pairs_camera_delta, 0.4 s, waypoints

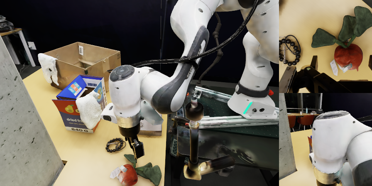R -28 220 619, 5 80 60, 44 52 -73, 89. Camera 683, 0 -82 -57

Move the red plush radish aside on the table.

position x=-13 y=+25 z=-20 rotation rx=+0.1 ry=-0.6 rz=-1.5 grip=-1
